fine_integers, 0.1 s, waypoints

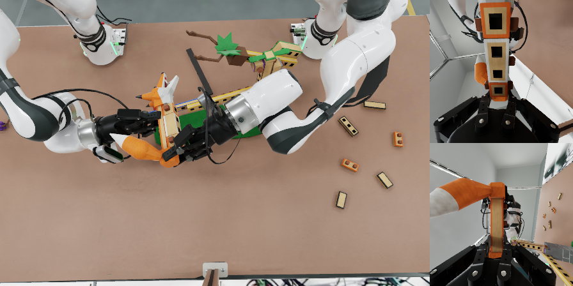R 566 -124 426, -5 96 27, 5 27 -96, 31. L 685 -84 443, 47 -85 -23, 7 29 -95, 41. Camera 867 30 1046, -34 -1 -94, 2 100 -2
56626,-12406,42602,-13000,-809,-98,3124,68469,-8405,44295,-3239,21524,-16177,4076

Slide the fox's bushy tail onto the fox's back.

56824,-12436,42514,-12963,-802,-170,37,68491,-8415,44300,-3192,21486,-16155,5500
